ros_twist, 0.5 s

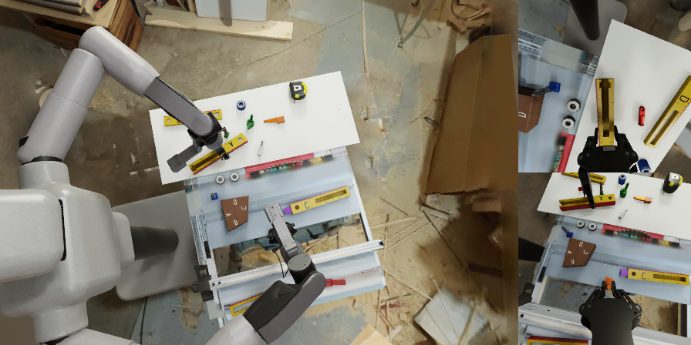R 521 -65 97, -9 49 -87, 99 17 0, 14. L 400 228 26, 8 3 -100, -33 94 0, 36. Camera 460 -84 1135, 4 18 -98, 97 -23 0

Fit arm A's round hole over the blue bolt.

right_twist: {linear: {x: 0.000, y: 0.000, z: 0.000}, angular: {x: 0.00, y: 0.00, z: 0.00}}
right_gripper: {position: 0.000}
left_twist: {linear: {x: -0.156, y: -0.016, z: 0.037}, angular: {x: 0.01, y: -0.01, z: -0.53}}
left_gripper: {position: 0.000}
